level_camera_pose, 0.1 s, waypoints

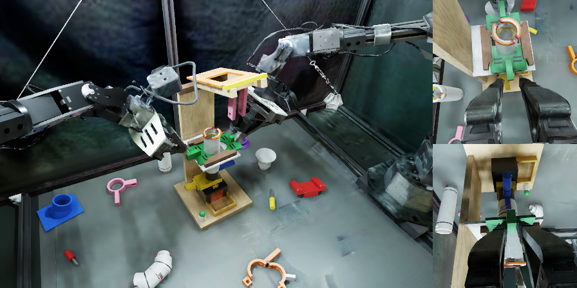R 49 447 522, -43 87 -26, 51 -1 -86, 9. L -70 413 453, 63 71 32, 48 -2 -88, 19. Camera 633, 1 67 74, 100 -1 0
R512612381457587474551499414009 L483603363563571532548498412019

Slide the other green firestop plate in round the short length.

R509612379457587474551499414000 L483603363563571533548498412019
